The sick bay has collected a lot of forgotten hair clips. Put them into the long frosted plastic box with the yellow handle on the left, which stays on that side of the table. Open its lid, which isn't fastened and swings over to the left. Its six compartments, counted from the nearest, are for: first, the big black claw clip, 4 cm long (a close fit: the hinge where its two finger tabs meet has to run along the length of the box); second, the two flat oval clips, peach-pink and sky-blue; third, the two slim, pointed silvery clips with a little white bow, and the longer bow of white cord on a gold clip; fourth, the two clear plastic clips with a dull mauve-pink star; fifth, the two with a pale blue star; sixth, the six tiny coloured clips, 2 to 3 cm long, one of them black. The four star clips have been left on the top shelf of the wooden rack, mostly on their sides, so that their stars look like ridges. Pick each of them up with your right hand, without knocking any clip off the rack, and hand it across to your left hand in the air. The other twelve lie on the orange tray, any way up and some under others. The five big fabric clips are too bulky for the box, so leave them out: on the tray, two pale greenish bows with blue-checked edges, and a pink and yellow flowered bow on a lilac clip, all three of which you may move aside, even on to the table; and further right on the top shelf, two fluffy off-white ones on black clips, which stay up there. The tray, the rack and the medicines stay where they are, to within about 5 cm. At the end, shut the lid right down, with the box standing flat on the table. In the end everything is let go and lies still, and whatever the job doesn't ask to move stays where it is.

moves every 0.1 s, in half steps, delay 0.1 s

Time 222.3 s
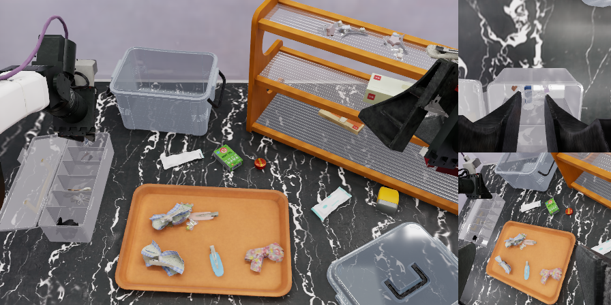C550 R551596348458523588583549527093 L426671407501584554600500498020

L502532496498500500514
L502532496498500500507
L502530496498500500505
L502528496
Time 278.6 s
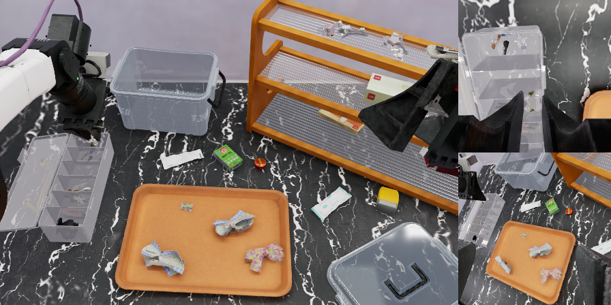C550 R551596348458523588583549527093 L433660398501590543600501494016

L482496550518500499500
L481500544516500499500
L483502536514500499500
L488500531512502499500
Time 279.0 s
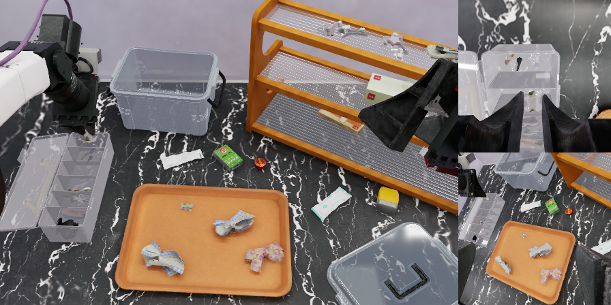C550 R551596348458523588583549527093 L430662402500588547600501497016

L492500527512502499500
L492500527510502497500
L492502525510502497500
L490502525508502497500
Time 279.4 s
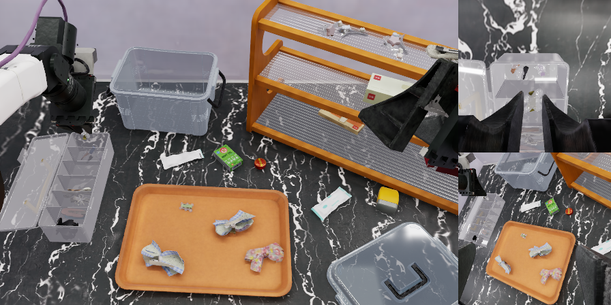C550 R551596348458523588583549527093 L427663404500587550600501499016

L498498520508504497500
L503494518508506497500
L507488515508506497500
L507488515508506499500
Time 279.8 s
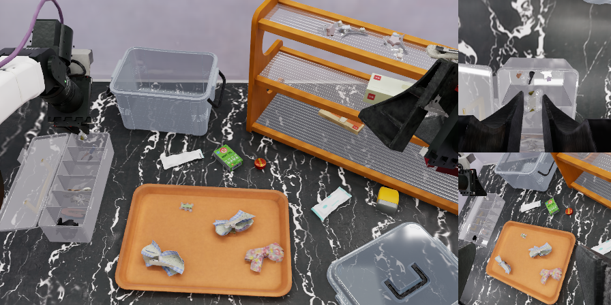C550 R551596348458523588583549527093 L426664405499586550600501500016

L507490513506506500500
L507490513506506500500
L507490511506506500500
L507490509504506500500
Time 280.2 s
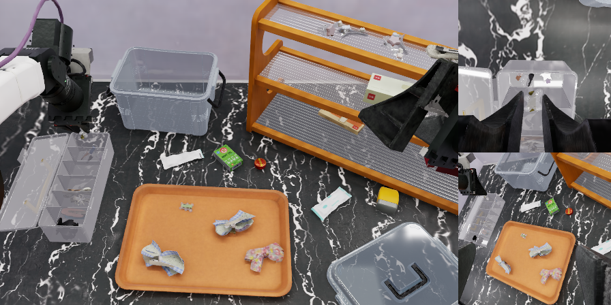C550 R551596348458523588583549527093 L426664406500586551600501499016

L505492508
L504492504
L502492504
L502492504
